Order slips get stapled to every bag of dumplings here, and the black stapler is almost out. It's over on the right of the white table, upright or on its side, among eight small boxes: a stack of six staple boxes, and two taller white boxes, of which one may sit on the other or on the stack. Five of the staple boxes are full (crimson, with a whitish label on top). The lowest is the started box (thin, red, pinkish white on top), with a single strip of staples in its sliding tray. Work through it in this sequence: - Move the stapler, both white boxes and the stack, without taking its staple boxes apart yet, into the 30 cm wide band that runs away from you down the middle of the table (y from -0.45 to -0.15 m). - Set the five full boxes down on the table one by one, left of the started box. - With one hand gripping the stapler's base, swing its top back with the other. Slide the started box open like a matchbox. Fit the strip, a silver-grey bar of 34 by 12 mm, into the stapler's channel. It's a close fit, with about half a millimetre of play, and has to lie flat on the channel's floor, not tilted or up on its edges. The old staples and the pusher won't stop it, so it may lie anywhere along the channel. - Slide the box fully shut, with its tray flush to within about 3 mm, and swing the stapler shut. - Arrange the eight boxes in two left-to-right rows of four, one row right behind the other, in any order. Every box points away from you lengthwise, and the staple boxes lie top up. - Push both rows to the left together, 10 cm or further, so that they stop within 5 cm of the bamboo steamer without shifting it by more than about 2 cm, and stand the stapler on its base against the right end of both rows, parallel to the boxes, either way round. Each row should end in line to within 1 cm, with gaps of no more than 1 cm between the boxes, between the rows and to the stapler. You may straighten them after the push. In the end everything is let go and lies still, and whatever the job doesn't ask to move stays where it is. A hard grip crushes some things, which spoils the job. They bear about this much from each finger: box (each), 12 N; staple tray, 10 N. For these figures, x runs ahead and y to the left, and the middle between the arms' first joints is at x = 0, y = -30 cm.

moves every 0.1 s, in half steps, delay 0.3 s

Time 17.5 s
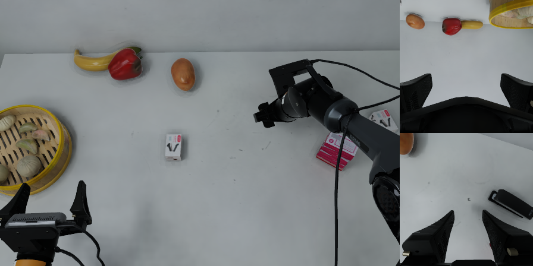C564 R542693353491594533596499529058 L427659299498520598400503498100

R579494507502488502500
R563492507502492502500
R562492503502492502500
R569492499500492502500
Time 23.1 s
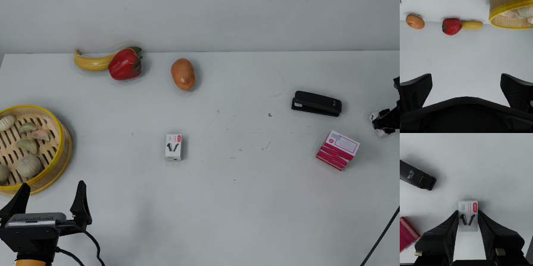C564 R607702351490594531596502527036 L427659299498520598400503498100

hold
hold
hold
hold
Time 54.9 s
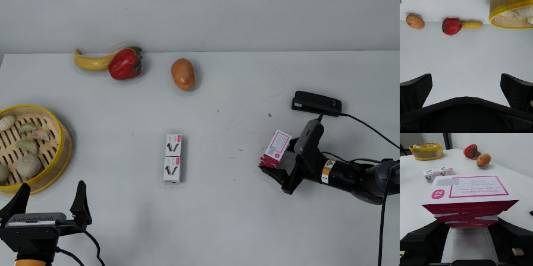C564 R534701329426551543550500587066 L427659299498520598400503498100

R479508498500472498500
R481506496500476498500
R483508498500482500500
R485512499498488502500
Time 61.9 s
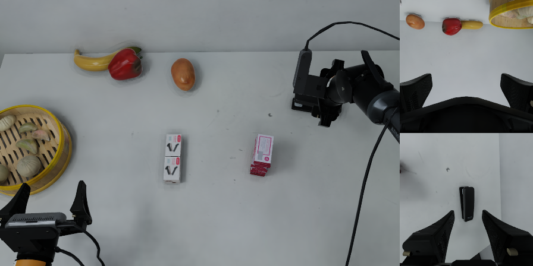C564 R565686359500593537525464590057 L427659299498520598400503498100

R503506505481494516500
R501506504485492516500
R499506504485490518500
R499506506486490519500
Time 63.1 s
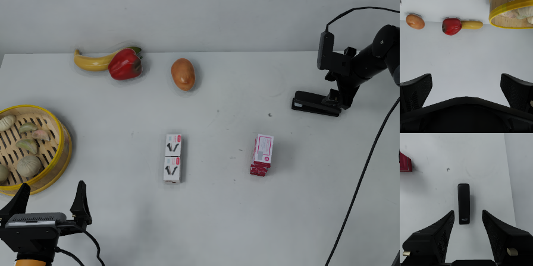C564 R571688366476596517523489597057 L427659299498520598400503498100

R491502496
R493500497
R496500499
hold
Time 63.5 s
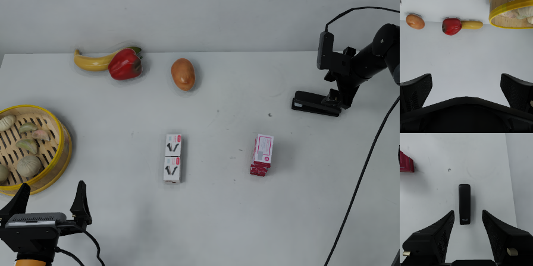C564 R570688365476596515522490597057 L427659299498520598400503498100

hold
hold
R494528499490500500494
R489552498482498500494
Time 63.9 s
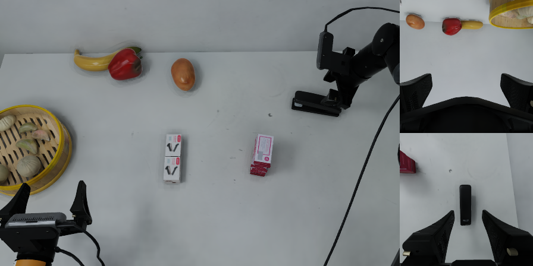C564 R570688365475596514522491597057 L427659299498520598400503498100

R489550496482498500493
R493548495487498499495
R499542496493500497500
R502538500
R504528501
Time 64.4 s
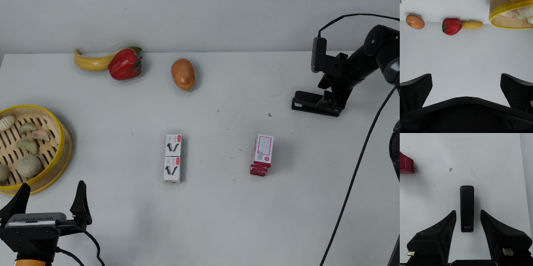C564 R568695365474596506522499598049 L427659299498520598400503498100

R504526501
R502526502
R502526502
R502526502
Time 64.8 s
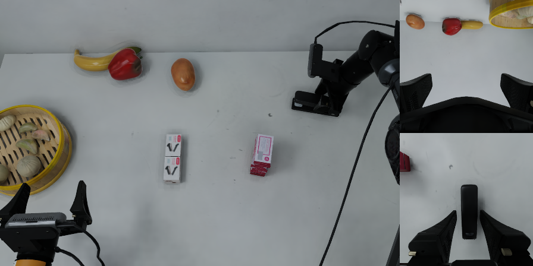C564 R568700365473596504522502598048 L427659299498520598400503498100

R502526502
R502524502
R502522500
R500514500
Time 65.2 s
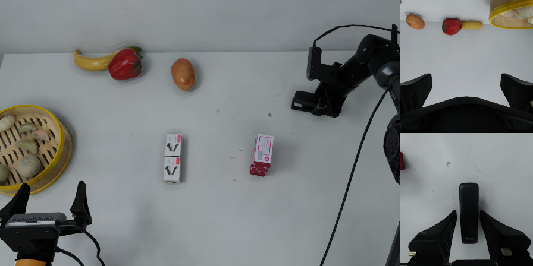C564 R568703365474596504523503597048 L427659299498520598400503498100

R500510500
R500506500502498500494
R500506500502498500494
R500506500502498498489
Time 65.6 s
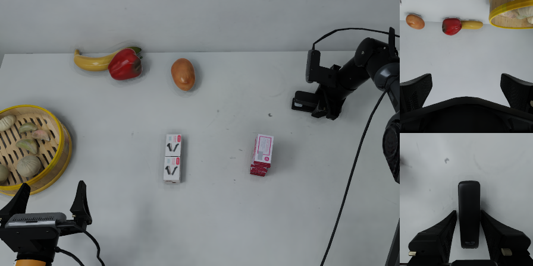C564 R568705365474597504523502597048 L427659299498520598400503498100

R500506500502500498489
R500504502502500500489
R500504500500500500489
R502504500500498500494
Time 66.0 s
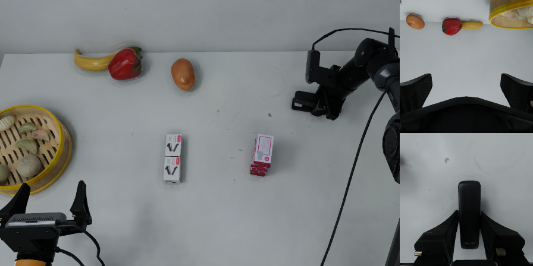C564 R568706365474597504522502598036 L427659299498520598400503498100

R502502500500498500494
R502502500500500500494
R500502500500500500505
hold
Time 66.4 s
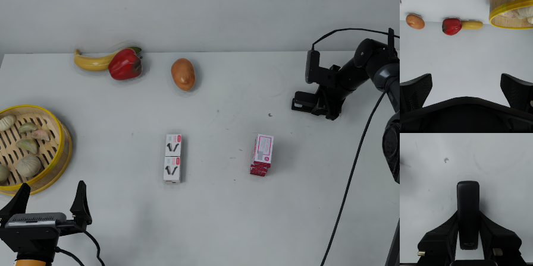C564 R568706365474597504522502598033 L427659299498520598400503498100

hold
R500482471500492500500
R500462445500486498500
R499464422500482498500
R498464418502484500500
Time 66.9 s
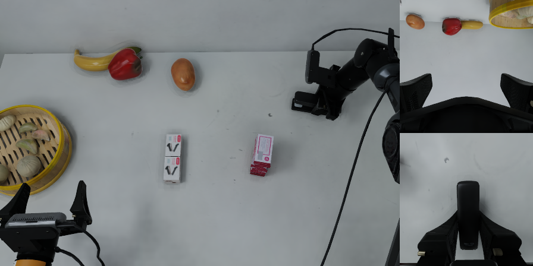C564 R568706364474597504521501598033 L427659299498520598400503498100

R500468424504486499500
R499472429506486501500
R494472428506488501500
R493474430506488501500
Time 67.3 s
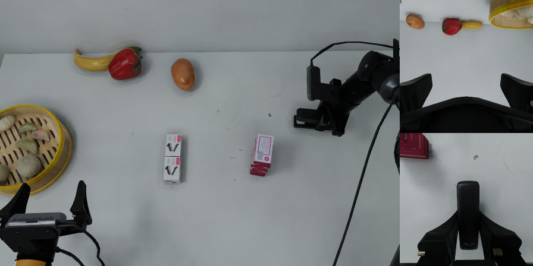C564 R568703350475597499511504599033 L427659299498520598400503498100

R487474429504488501500
R480476429504486501500
R475476432504486501500
R465476432504486501500
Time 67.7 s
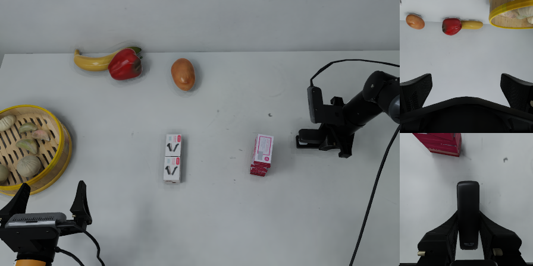C564 R567701337475597497503504600033 L427659299498520598400503498100

R457476434504484501500
R455478436505486503500
R450478439503486503500
R442480443502486502500
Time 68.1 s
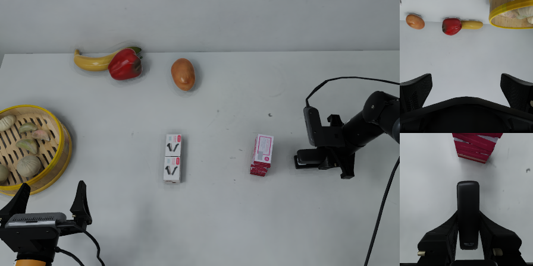C564 R563699324475597496495503600033 L427659299498520598400503498100

R441480447502486502500
R436480451502486502500
R430480454502488502500
R429480456502490502500
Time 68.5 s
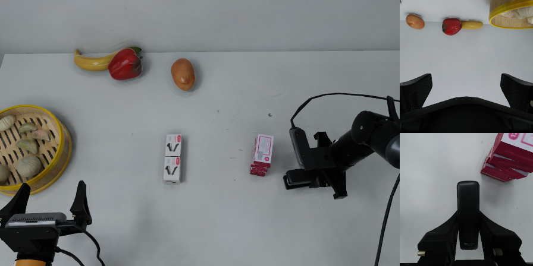C564 R555697313475597494484502599033 L427659299498520598400503498100

R424480461502490502500
R422480464503490503500
R421482468503492503500
R421488468500492502500
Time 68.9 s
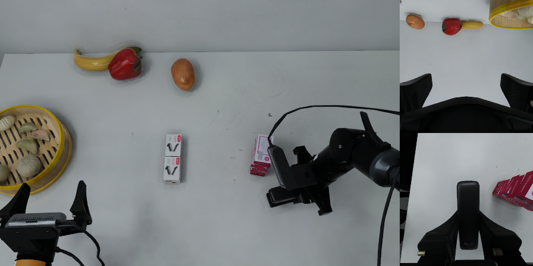C564 R544696304476597492475502597033 L427659299498520598400503498100

R421492468500492502500
R425494474500492502500
R446494489
R467508501
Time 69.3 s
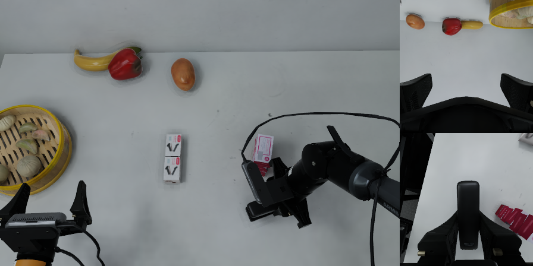C564 R532695297477597490467502594033 L427659299498520598400503498100

R481520506
R485528507
R488526503
R490522502
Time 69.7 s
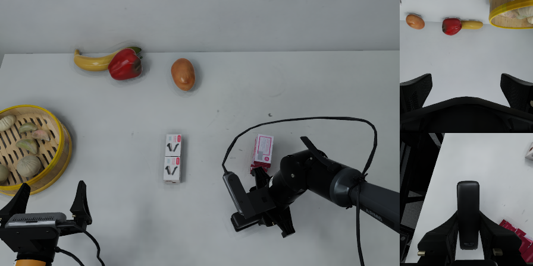C564 R525696293478597488463503593033 L427659299498520598400503498100

R492514502
R492510502
R492510502
R492512502
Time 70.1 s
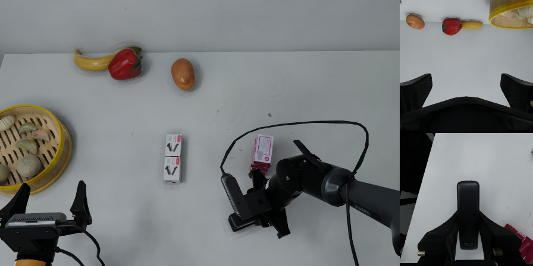C564 R524702294477597489464502593033 L427659299498520598400503498100

R494512501
R494506501
R494500501
R494496501
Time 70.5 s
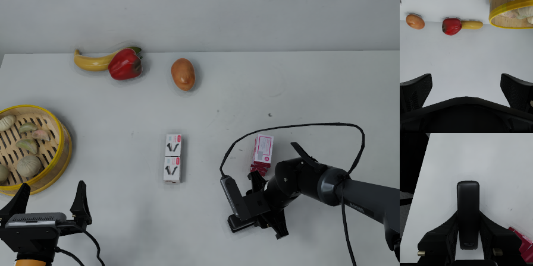C564 R524705294477597490464502593033 L427659299498520598400503498100

R494496501
R494496501
R496496501
R497496503
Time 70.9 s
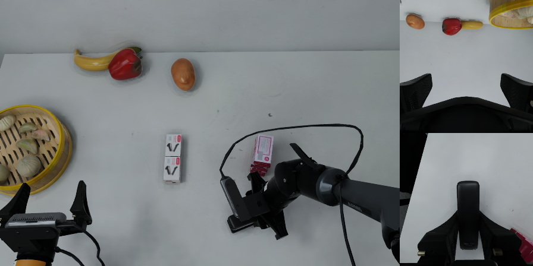C564 R524706294477597490464501593033 L427659299498520598400503498100

R497498503
R497498503
R497498503
R498498502
hold
hold
R498498502500498502514
R498498502500500502511
R500500500500500500506
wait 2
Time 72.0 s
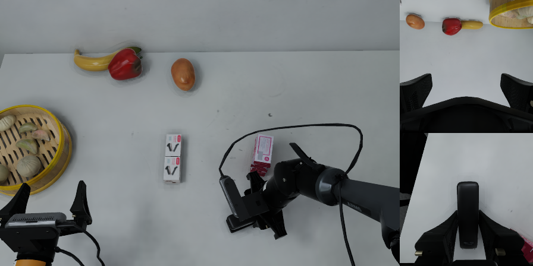C564 R523705294476597490465501594040 L427659299498520598400503498100

hold
R504462499500512500500
R504424499500524500500
R505412505498536500500
R508422508498542500500
R509444514498546500505
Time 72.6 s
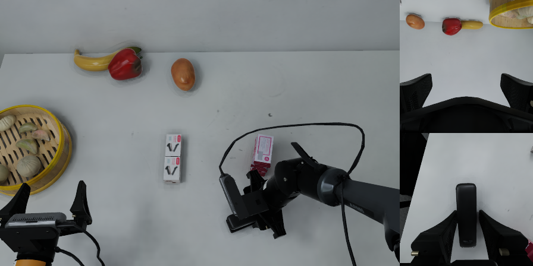C564 R522702295475596492468500595044 L427659299498520598400503498100

R511458520498548500505
R509468525498548500506
R510474528498548500500
R512478528498548500505
